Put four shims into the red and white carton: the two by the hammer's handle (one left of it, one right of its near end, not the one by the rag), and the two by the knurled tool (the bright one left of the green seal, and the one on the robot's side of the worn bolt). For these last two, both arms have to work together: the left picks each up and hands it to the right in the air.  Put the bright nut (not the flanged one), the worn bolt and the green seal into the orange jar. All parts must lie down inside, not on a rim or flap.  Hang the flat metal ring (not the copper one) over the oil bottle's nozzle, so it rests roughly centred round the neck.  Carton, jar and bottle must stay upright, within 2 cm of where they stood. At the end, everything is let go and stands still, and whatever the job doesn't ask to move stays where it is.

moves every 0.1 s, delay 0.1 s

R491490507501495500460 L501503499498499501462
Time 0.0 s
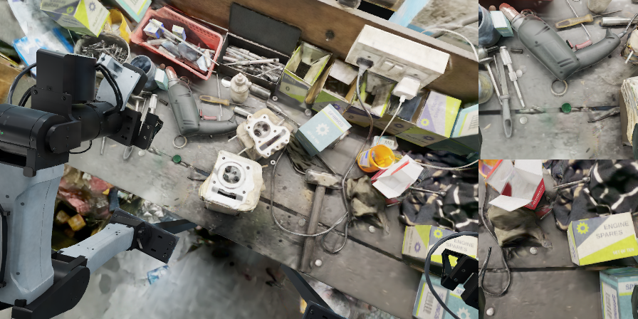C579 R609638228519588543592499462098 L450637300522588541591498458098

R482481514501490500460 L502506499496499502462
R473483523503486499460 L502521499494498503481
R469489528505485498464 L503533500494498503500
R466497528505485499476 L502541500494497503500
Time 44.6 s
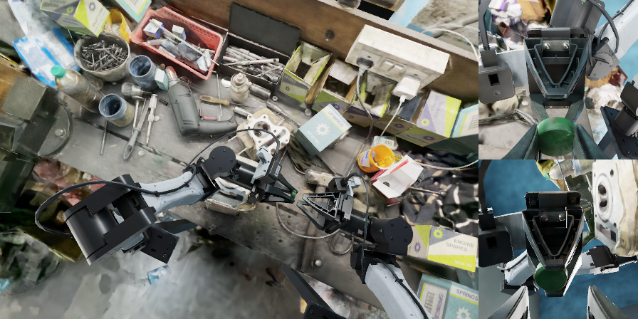C579 R534664259409499540485594469040 L533663258592500461464463415022

R499496500
R496497501
R494497502
R493497503
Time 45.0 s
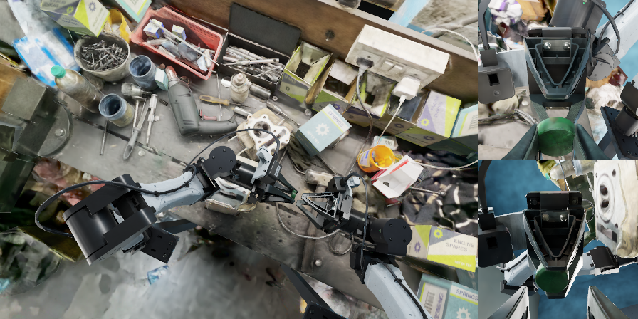C579 R533663259409498540485594470040 L533663258592500461464463415022

R495497504
R495497505
R494497506
R496497506
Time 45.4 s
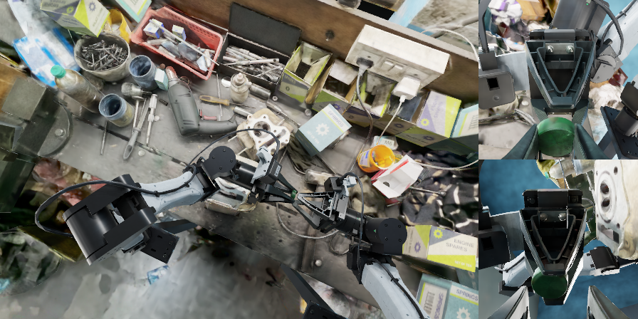C579 R531664259408498540485594470040 L533663258592500461464463415022

R498496505
R500496505
R500496504
R500496504
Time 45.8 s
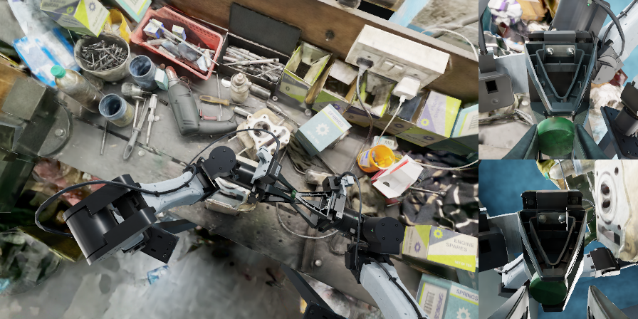C579 R530664260409499541485594470040 L533663258592500461464463415022

R500496503
R500498502
hold
hold
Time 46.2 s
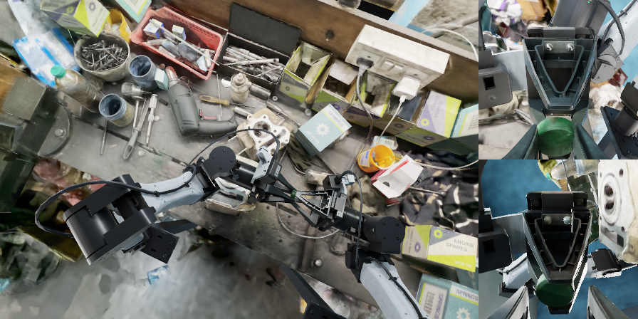C579 R530663261409498541485594471040 L533663258592500461464463415022

hold
R500500500500500500472
R500500500500500500472
R500500500500500500487
R500500500500500500494
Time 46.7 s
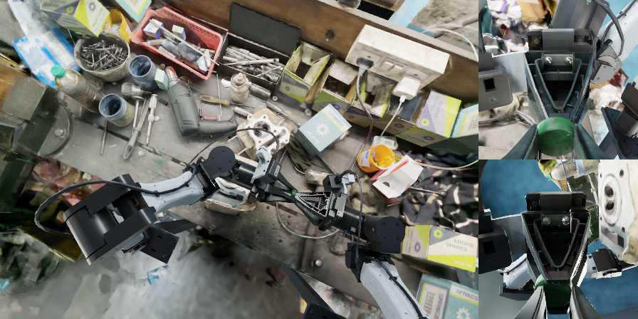C579 R530663261409498541485594470017 L533663259592499461464464414022

hold
hold
hold
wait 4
R500499500501500500526
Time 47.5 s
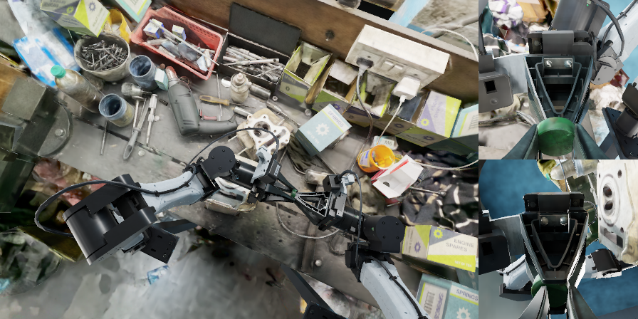C579 R530663261409498541485594470014 L533663259592499462464464414022

R500499500501500500526
R500499500500500500513
L499497503
L499497503
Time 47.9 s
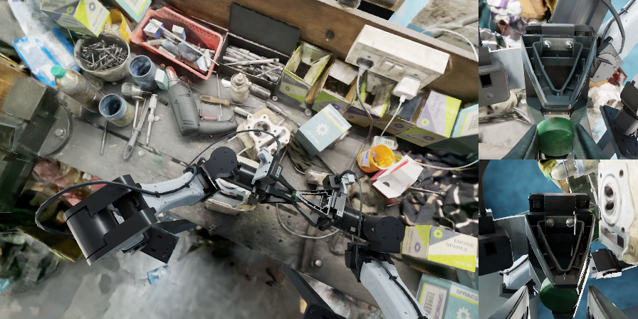C579 R530663261409498541485594471040 L533664258592500461464462415022

L499498503
R498499502 L499498503
R496498504 L500498502
R495498504
R497500502
hold
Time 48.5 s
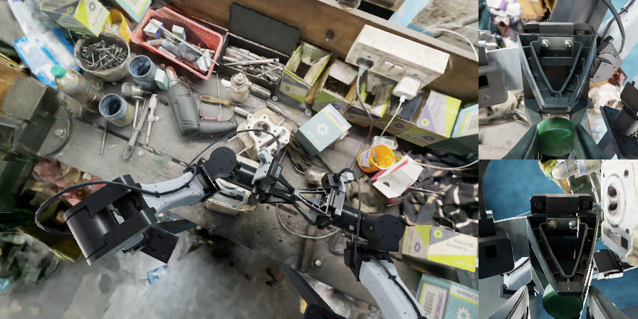C579 R529662262409498540485594471040 L533664258592500461463463415022

hold
hold
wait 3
R500501500500500500472
R500501500500500500472
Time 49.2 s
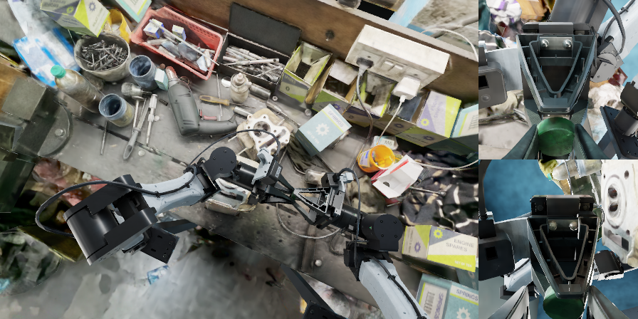C579 R529662262409498541485594470032 L533663258592499461463463414022

R501500500500500500487
R501500500501500500490
R501500500501500500489
R501500500500500500490
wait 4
L500501500500500501519
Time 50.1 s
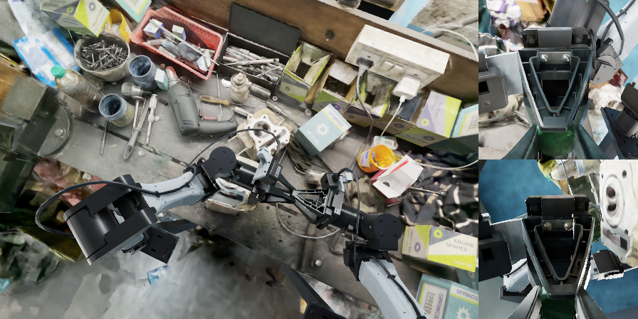C579 R529662262409498541485594470023 L533663258592499461463464414022

L500501500500500501519
L500498500501500500513
L500495500
L500495500
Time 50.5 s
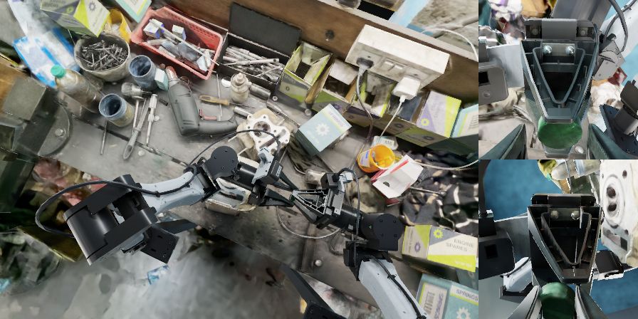C579 R529662262409498541485594470023 L533665258592501461464461415040

L500495500502500498500
R510500495502498498490 L487495506503500499500
R520500491505497496490 L473496512504501501500
R524499490507494492490 L463497518507502505486
R521494489511491489490 L459498519510503507486
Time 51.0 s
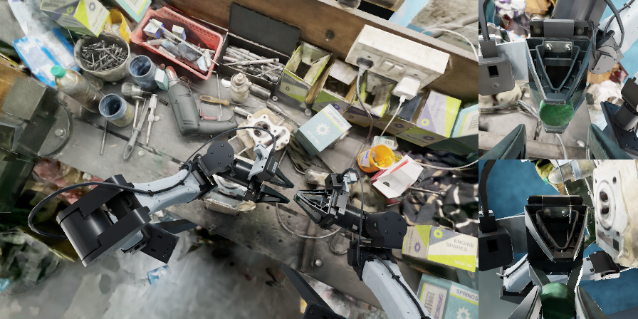C579 R533665262409502541486593466023 L529665262592505462467459415037

R518486490519488487490 L459495517515506505493
R512480493526490489490 L474486512517507497500
R512480497533489488490 L477481516522508493500
R514484497527489487490 L474487519519507498500
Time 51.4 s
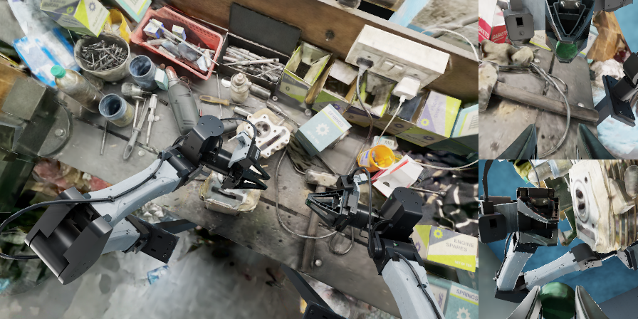C579 R539666259407511534497592460023 L516668267589520460473454416027

R518486502531488485490 L468489526522507499500
R515492507533490487490 L481486521524507493500
R516497508532490486490 L483492524526508493500
R518499508528491485490 L477501525520508499500
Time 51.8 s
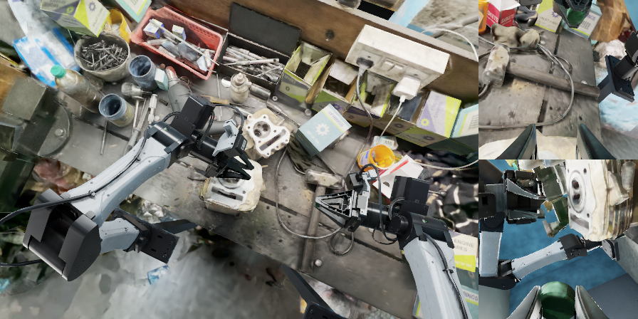C579 R543663258405517526508594468023 L507666273586530458473458413027

R521501509525491484490 L471505533521507502500
R516503507520493487490 L481505528522506499500
R516505507517492487490 L480507527522507501500
R516505506513492487490 L475508526517506506500
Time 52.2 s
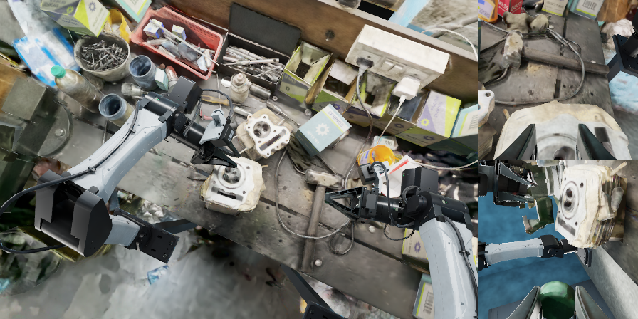C579 R548662260406526523523596488023 L498666281582539458471466411027

R520505508512492486490 L469511533517505508500
R515506506509494490490 L477511525515505506500
R515506506508494489490 L476512525513506507500
R516506506507494489490 L472512526511505510500
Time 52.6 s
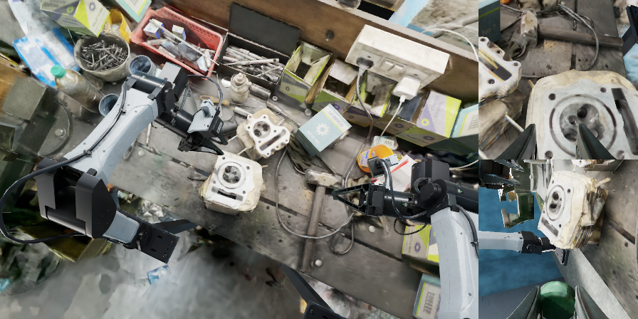C579 R553662262409535520536593500023 L490667289577550461470475408027

R519505507507494487490 L467513532512504511500
R515505505505496490490 L475512523510504509500
R514506505504496490490 L474512522509505510500
R515506505503495489490 L471513524508505511500
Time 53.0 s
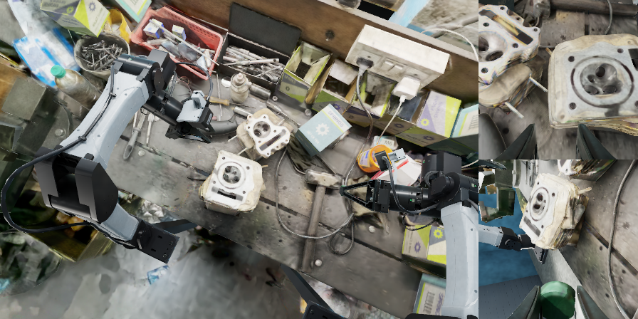C579 R558663264413545518547587510023 L482669297571561465469482407027

R519506507504495488490 L466515531510504513500
R515506505503496491490 L473513523507503510500
R515507505503496490490 L473513521507503511500
R515507506503495489490 L470514523507503512500
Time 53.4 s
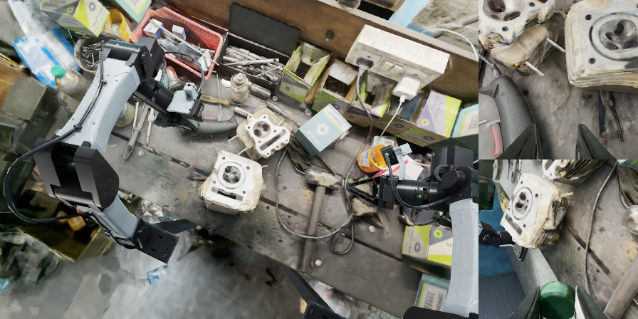C579 R563663266418555517557580518023 L473672305564571469468487406027

R518506507503495487490 L465516529508503513500
R514506504501496491490 L472514521505503511500
R515507504501496490490 L472515520505503511500
R516508506502496489490 L471515523506504512500
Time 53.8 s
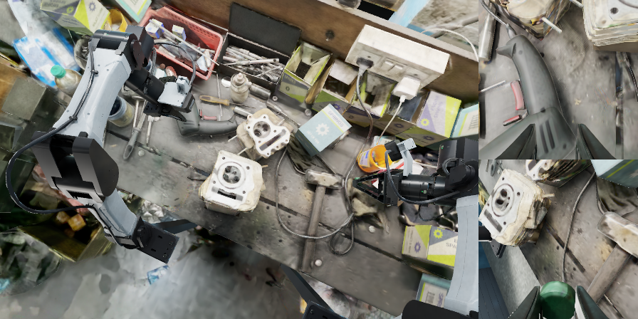C579 R567664268425564517566571525023 L465675313555579474467492406027

R518508508504496487490 L465517528507503513500
R514507505502497491490 L472515521504502511500
R514507505501497491490 L472517520504503511500
R516508507502496489490 L471518524506503512500
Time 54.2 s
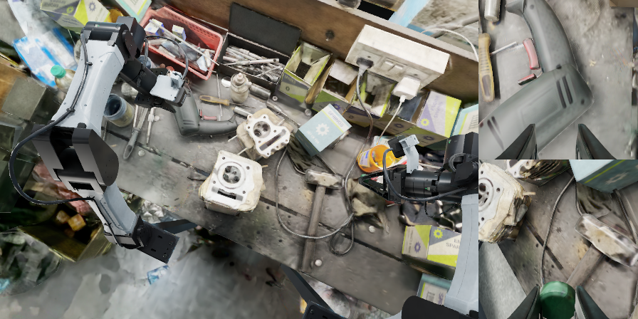C579 R571664271432572517573561531023 L457678321546586479466496406027

R519509509502496487490 L466521528507503513500
R514508505501497490490 L472518521505502511500
R514509505500496490490 L472521521506502511500
R515509507501496488490 L472524524507503512500
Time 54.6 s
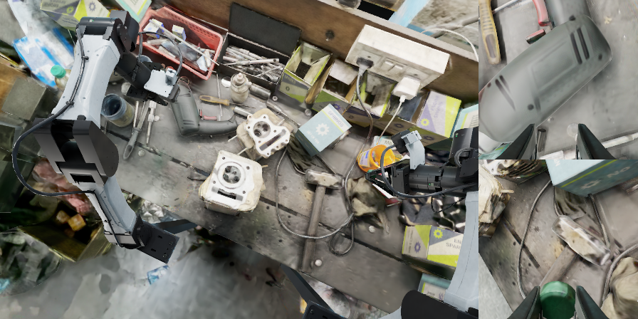C579 R577665273441579518578550537023 L449683328536592484464498407027

R517509510502495486490 L468528527507503513500
R513509506500496490490 L474523519504502511500
R516510508500495487490 L477528515504502512500
R518512511500494485490 L480534515507502512500
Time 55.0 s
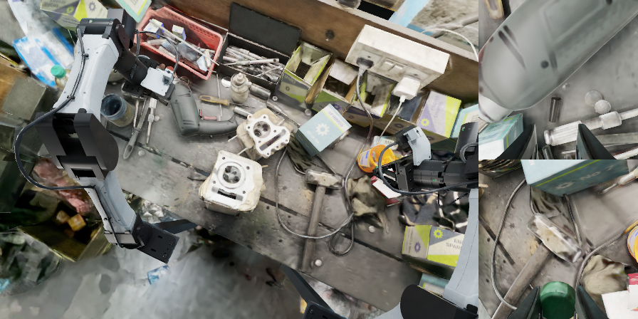C579 R582666276451585520583538542023 L442689335526596492462503408027

R515512509500495486490 L482535508504501511500
R516514510500493483490 L487526496498501508500
R520515513500492480490 L491513495497500505500
R524519518501491477490 L494510496497500503500
